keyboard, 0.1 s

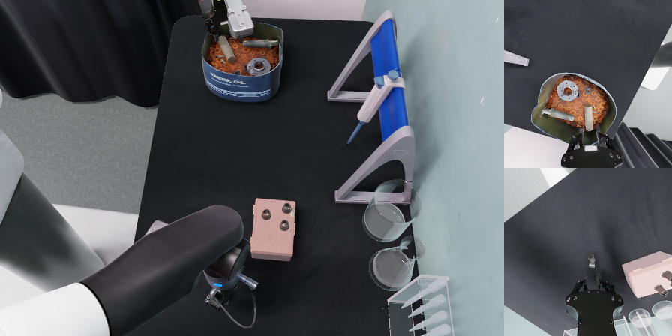R -45 828 186, 1 100 0, 51 0 86, 24. L -67 756 782, -1 100 4, -94 0 -34, 32. Camera 888, 0 88 48, 100 0 0

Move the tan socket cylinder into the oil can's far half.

R> x1 L> d1 f2
